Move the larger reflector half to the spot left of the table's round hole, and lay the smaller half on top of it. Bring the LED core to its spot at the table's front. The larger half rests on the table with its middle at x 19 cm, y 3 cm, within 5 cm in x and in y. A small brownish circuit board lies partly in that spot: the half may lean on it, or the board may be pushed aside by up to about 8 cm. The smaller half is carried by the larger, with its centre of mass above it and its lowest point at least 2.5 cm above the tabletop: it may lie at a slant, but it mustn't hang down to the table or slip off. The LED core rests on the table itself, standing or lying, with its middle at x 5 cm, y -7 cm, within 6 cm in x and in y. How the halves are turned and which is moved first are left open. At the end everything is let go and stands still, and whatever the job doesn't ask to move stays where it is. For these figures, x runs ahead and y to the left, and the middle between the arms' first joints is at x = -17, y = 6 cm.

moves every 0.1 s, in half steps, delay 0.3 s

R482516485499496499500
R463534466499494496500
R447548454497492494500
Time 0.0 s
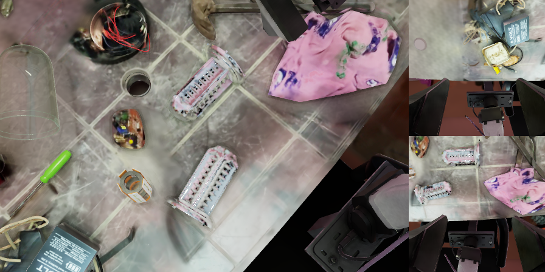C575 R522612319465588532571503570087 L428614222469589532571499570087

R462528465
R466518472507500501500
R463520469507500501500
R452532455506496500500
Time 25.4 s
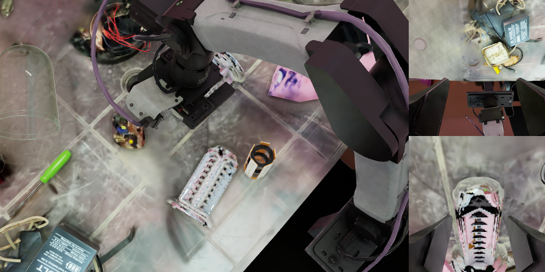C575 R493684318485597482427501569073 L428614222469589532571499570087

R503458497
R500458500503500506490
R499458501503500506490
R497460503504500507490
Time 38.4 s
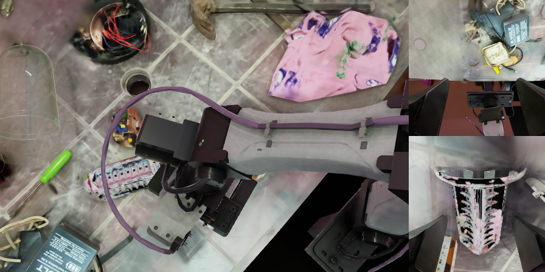C575 R500687278487597480415500552087 L428614222469589532571499570087

R500500500500500500460
R500500500500500500460
R500500500500500500460
R500464500
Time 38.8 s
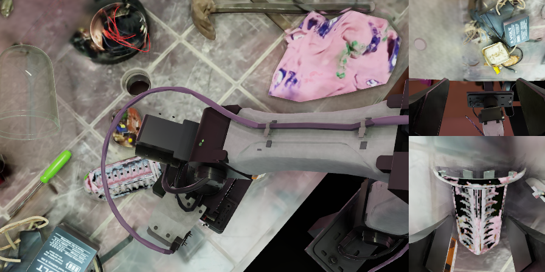C575 R500687278487597480415500552071 L428614222469589532571499570087

R501430501
R501396501
R496368501
R503396500
R516438496
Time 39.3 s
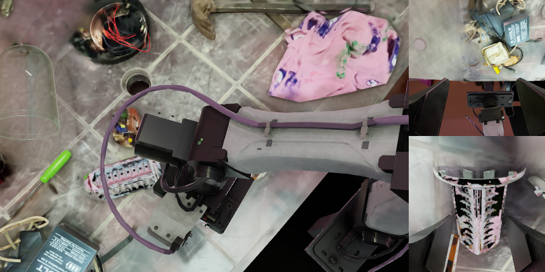C575 R500685278489597479415501552071 L428614222469589532571499570087

R525472494499500493490
R518478496
R510478499
R507478499
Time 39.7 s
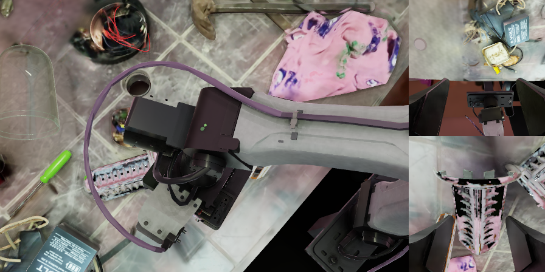C575 R498673278486597480415498552071 L428614222469589532571499570087

R503478500
R496480501
R494486503
R496494501
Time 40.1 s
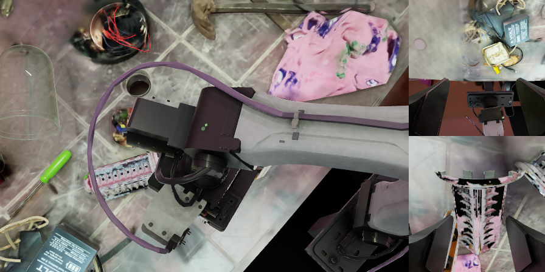C575 R500672278489597479415501552071 L428614222469589532571499570087

hold
hold
hold
hold
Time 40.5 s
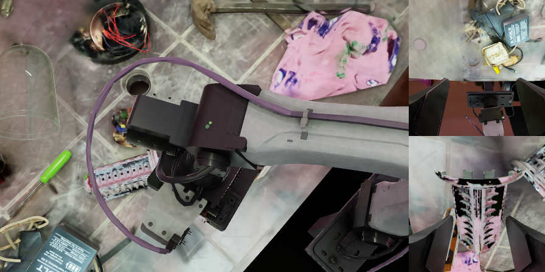C575 R500670278488597480415500552071 L428614222469589532571499570087

R469490503503510497490
R442480505506520494490
R435482506507526490490
R436500505507532484490
R443514503507536476490
R448516505507534479490
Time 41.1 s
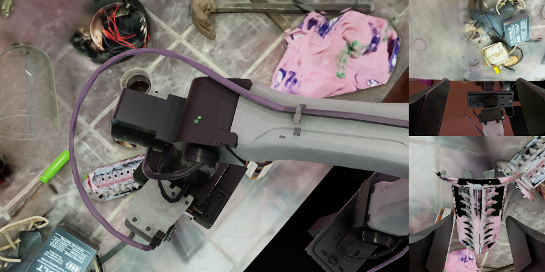C575 R493666279484597481417497555071 L428614222469589532571499570087

R442518505507536479490
R443520506508538477490
R446520506507536479490
R449532503507536476490
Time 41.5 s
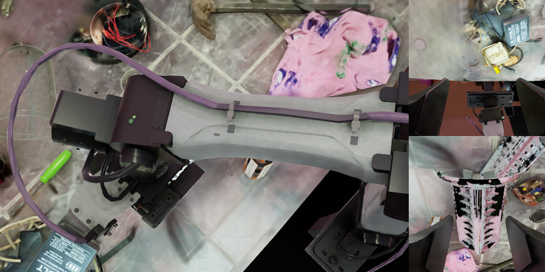C575 R480664279486598486425499566071 L428614222469589532571499570087

R459538502505534475490
R460540503506532477490
R477540500506526477490
R493544499506522480490
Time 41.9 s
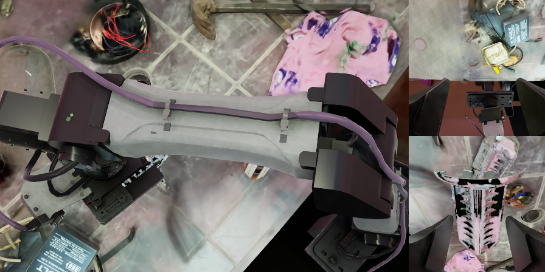C575 R468664280489599489436501576071 L428614222469589532571499570087

R501548499504516482490
R504552499504512484490
R501552499503510486490
R497548500504508487490
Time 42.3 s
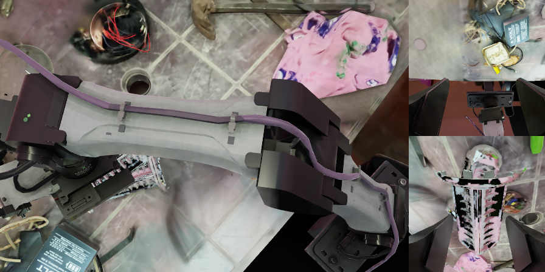C575 R462666281492599491445503583071 L428614222469589532571499570087

R496544499504508490490
R497544500504506490490
R501546499504504493490
R500550500504504493490
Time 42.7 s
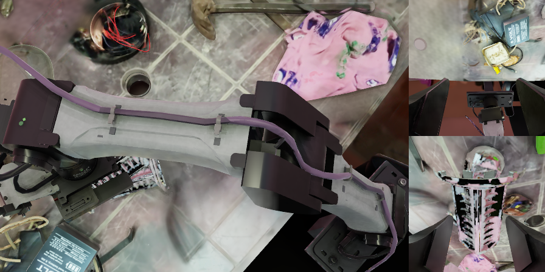C575 R461670281495600491448505585071 L428614222469589532571499570087

R500548500504502493490
R501546499503502491490
R503546497503502491490
R503546497503502491490
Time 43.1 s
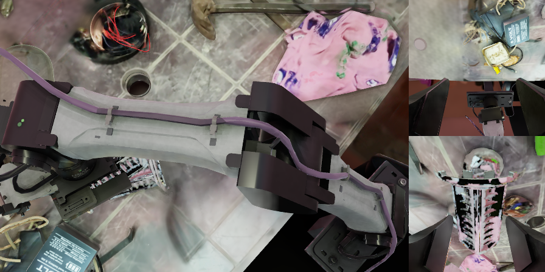C575 R461670281495600492449505586071 L428614222469589532571499570087

R503546497503502491490
R503546497503502491490
R504540499503502491490
R503526500503502494490
R500508503
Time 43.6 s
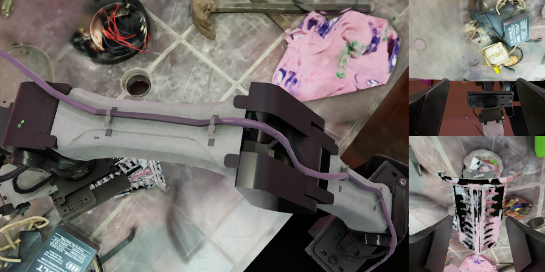C575 R461672281496600492449505586071 L428614222469589532571499570087

hold
hold
hold
hold
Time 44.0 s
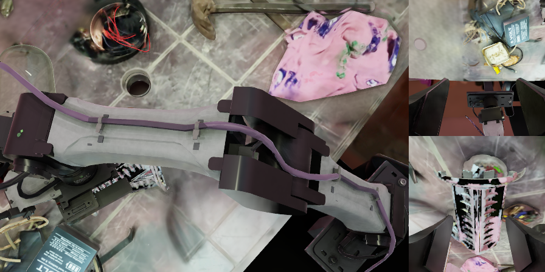C575 R461676280499600493449506586071 L428614222469589532571499570087

R503498500500500500517
R501498499500500500517
R500498500500500500516
hold
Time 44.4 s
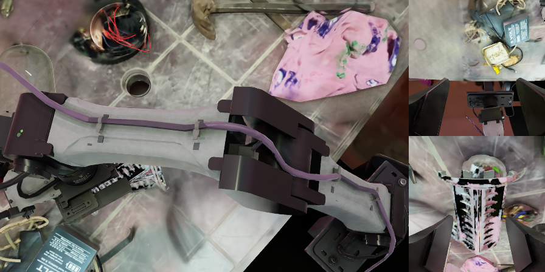C575 R461676281499600493450505586071 L428614222469589532571499570087

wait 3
R506456503
R511416506500500503500
R528384514506500511500
R548368522513502518500
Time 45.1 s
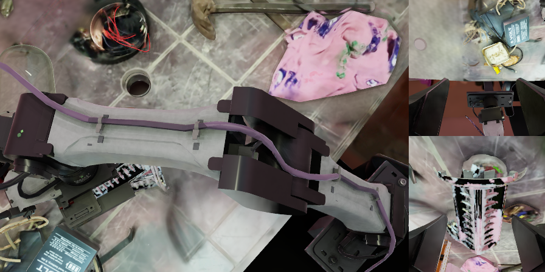C575 R461677281499600493450506586087 L428614222469589532571499570087

R575362532519502524500
R587368538520500525500
R561414535516500518500
R527456530510500513500
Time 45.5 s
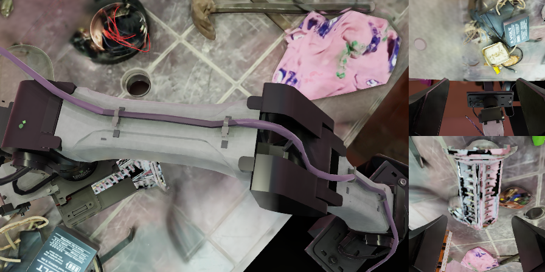C575 R464664281493600496450500586087 L428614222469589532571499570087

R506490520504498504500
R503502514
R501498513
R501498513
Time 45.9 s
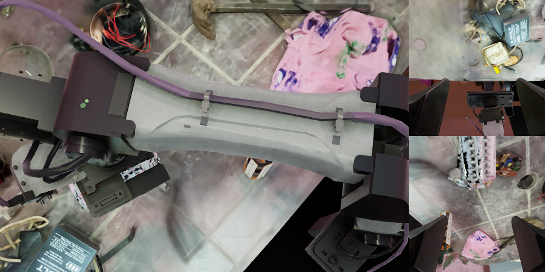C575 R473650284484599503452490587087 L428614222469589532571499570087

R500498511
R500496506
R497496503
R497496500
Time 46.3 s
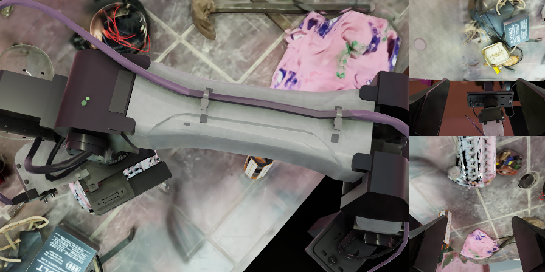C575 R474650285485599503451490587087 L428614222469589532571499570087

R497496500
R497496500
hold
hold
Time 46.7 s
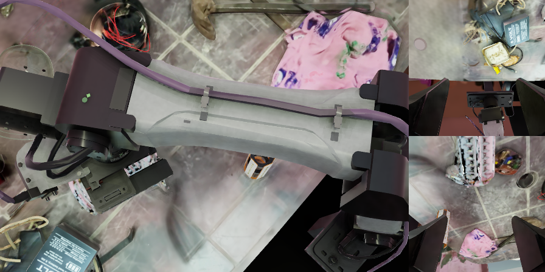C575 R474650286485599503450490586087 L428614222469589532571499570087

hold
hold
hold
hold
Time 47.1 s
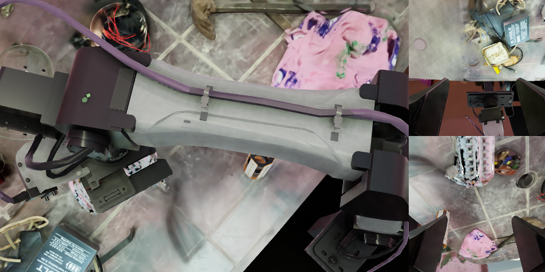C575 R474650286485599503450490586087 L428614222469589532571499570087

hold
hold
hold
hold
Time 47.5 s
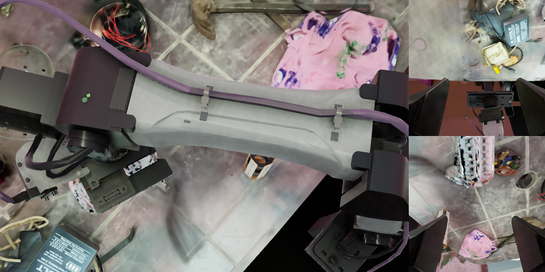C575 R474650286485599503450490586087 L428614222469589532571499570087

hold
hold
hold
hold
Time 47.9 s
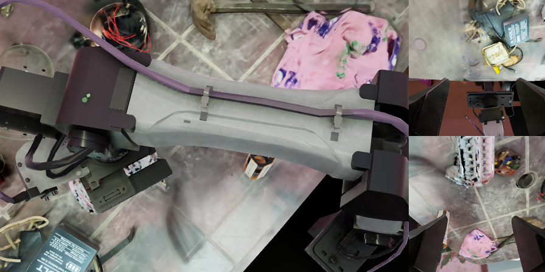C575 R474650286485599503450490586087 L428614222469589532571499570087

done
